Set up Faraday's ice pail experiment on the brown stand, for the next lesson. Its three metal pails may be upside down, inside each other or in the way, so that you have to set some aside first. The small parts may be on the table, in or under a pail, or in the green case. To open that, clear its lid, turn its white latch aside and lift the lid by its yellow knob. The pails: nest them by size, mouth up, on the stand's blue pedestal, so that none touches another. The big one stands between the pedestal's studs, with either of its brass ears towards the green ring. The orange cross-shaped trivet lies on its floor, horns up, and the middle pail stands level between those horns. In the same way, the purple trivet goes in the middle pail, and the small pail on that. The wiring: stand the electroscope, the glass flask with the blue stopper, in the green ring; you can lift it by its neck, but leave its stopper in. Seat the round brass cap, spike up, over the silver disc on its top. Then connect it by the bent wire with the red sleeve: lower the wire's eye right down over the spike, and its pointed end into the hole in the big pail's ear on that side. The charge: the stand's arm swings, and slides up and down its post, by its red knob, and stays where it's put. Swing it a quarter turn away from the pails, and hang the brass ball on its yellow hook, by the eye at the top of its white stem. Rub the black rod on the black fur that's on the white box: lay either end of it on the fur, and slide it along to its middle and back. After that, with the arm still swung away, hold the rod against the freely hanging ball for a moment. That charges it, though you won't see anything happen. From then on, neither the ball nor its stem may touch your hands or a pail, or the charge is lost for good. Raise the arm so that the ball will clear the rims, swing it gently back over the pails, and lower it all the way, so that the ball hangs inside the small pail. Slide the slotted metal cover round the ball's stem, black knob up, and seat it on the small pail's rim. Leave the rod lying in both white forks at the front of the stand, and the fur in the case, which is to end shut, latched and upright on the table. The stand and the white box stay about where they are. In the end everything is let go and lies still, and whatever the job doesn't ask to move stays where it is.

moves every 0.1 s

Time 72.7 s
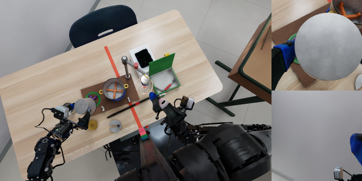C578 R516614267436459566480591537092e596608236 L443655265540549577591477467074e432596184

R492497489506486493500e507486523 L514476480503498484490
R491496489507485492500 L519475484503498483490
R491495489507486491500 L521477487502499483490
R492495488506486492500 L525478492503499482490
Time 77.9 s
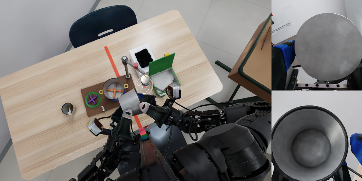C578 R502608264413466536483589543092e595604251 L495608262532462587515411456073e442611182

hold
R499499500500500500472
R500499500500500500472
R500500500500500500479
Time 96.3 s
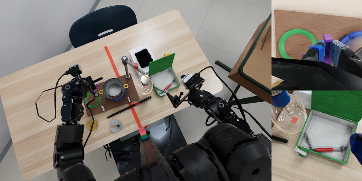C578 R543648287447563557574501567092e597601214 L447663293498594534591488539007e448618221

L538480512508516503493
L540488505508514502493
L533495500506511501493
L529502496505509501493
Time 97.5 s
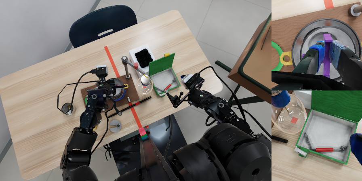C578 R543648287447563557574501567092e597601214 L471662293504587549599489511007e452622217

L504508500
L504508500
L504506500
L504503500
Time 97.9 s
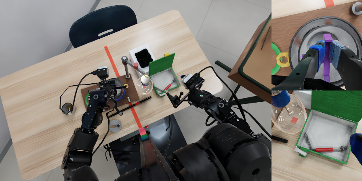C578 R543648287447563557574501567092e597601214 L471664293504587549599489511007e453623216

L503500501
L503500501
L503500501
L502500501
hold
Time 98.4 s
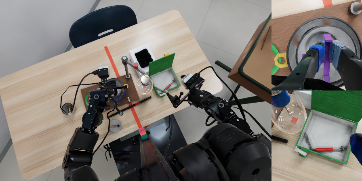C578 R543648287447563557574501567092e597601214 L472665293505587549599489510007e453623217

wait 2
L501503501497501500493
L502507501493501500493
L502508502491501500493
L503506503491501499493
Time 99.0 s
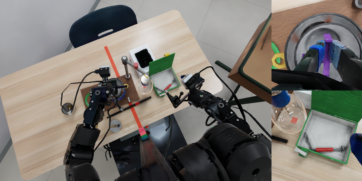C578 R543648287447563557574501567092e597601214 L472668293505592540599490510007e454623220

L503506503494500499493
L502507503
L502508501
L501509500
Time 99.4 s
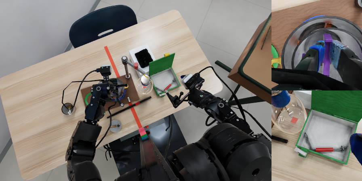C578 R543648287447563557574501567092e597601214 L472671294505593537599491510007e455622223

L501509499
L501509498
L502507498
L502507499
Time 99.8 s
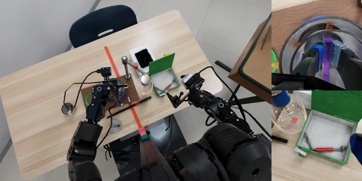C578 R543648287447563557574501567092e597601214 L472674294505593537599491510007e456623222

L502507499
L501507499
L501504499
L501501499
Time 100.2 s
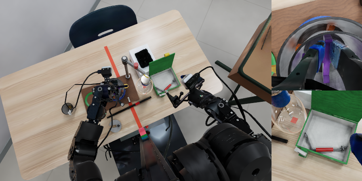C578 R543648287447563557574501567092e597601214 L472676294505593537599491510007e457623222

L501500499499500499514
L501500499499500499506
hold
hold
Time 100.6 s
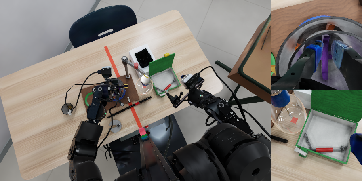C578 R543648287447563557574501567092e597601214 L472676294505593536599490510013e457623222

hold
hold
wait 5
L500483500
L500465500
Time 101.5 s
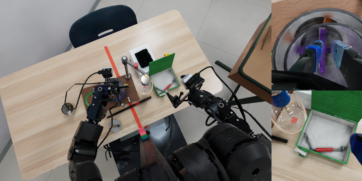C578 R543648287447563557574501567092e597601214 L474673292507594533599489510013e456623222

L505458503507502501500
L507462502511503501500
L516480496514506501520
L521496492517507501520
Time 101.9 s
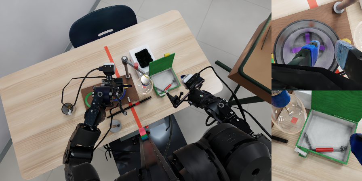C578 R543648287447563557574501567092e597601214 L479659294510586550599488501026e454623219

L525505487517507500523
L525507486516507500514
L526506487516508500520
L527505487516508500514
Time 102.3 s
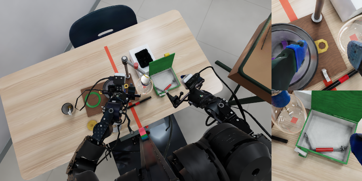C578 R543648287447563557574501567092e597601214 L490660291516570569599489488054e456627209

L527505487516508500518
L526505487516508500512
L515505490509505500506
L513505491507504501500e507503487
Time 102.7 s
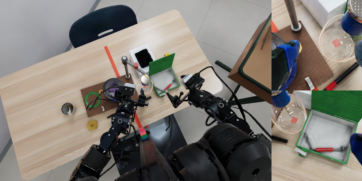C578 R543648287447563557574501567092e597601214 L500660288524555580597492477068e458628201

L513503494510504501500e508503488
L516504492509504500500
L511503494506503500500
L509503498504503500500
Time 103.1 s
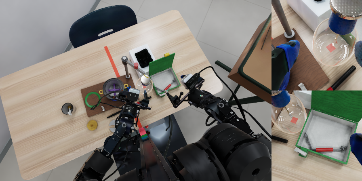C578 R543648287447563557574501567092e597601214 L504660286527546584596495471068e460629198

L508502501505502501500
L509502501505502500500
L509502501504502500500
L508502501503502500500
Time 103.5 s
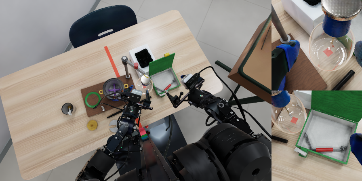C578 R543648287447563557574501567092e597601214 L507661287529541586595497469068e462630199

L509501502504502500500
L507501502504502501500
L504501500
hold
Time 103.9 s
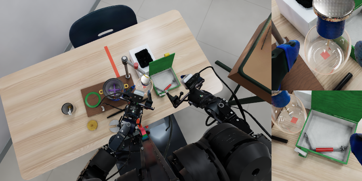C578 R543648287447563557574501567092e597601214 L509662288531539587594498467068e463630199

hold
hold
L507503511
L512508521
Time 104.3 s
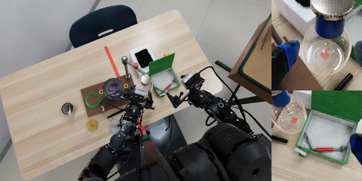C578 R543648287447563557574501567092e597601214 L510664289531539587594499467068e465631201

L512506524
L509502522
L506502515
L504501511
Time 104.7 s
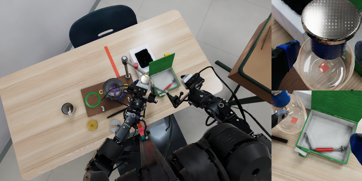C578 R543648287447563557574501567092e597601214 L513666296531539587594499467068e469632208

L502500506
L500499503
L499499502500499499460
L499499501500499499460
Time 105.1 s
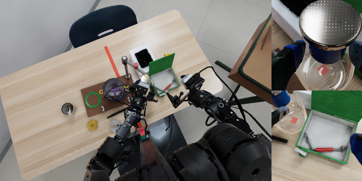C578 R543648287447563557574501567092e597601214 L514666297531539587594499467054e470632209

L499499501500500500465
L499499501500500500479
L499499501500500500479
L499500500500500500479
L499485500
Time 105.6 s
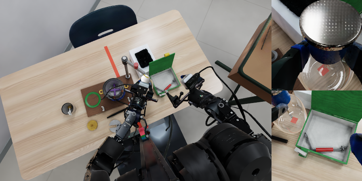C578 R543648287447563557574501567092e597601214 L514666297531540586594498466041e470631209

L499470500
L500473502503499499490
L499487503503499499490
L499497501
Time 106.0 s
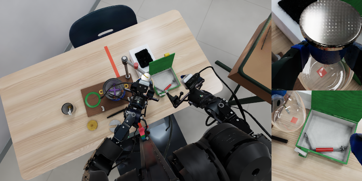C578 R543648287447563557574501567092e597601214 L514660297531539586594498467041e468631208

L500497501
L500497501
L500497501
L500497501
L500498501
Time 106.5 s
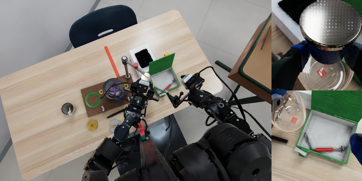C578 R543648287447563557574501567092e597601214 L514659297531539586594498467041e468631208

hold
hold
hold
L490486484
L481473468
